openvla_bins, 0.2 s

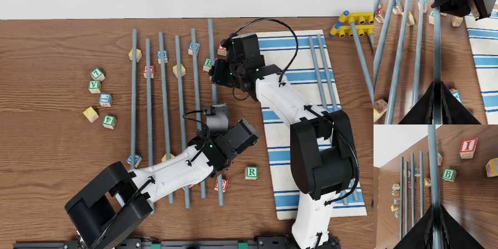R 77 -150 937, -48 -17 86, 86 12 50, 12. L 83 16 883, 7 -33 94, 99 -6 -10, 12. Camera 925, 0 -35 -94

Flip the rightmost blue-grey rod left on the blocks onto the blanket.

128 119 102 147 130 131 0 126 122 115 146 129 133 0
